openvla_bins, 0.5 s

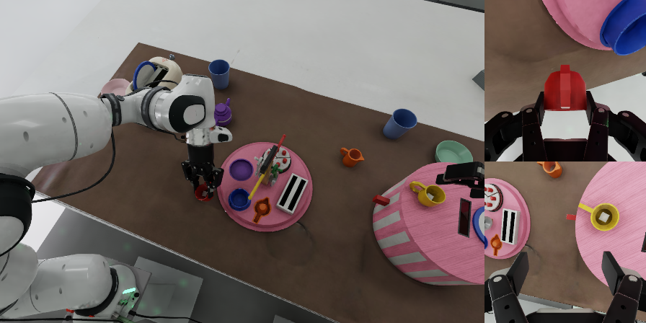R 438 51 538, -14 14 98, 93 36 8, 78. L -120 96 812, -1 91 41, 87 21 -45, 50. Camera 859, -1 -43 -90

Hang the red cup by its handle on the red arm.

128 128 128 128 128 128 227 152 117 117 162 190 124 29
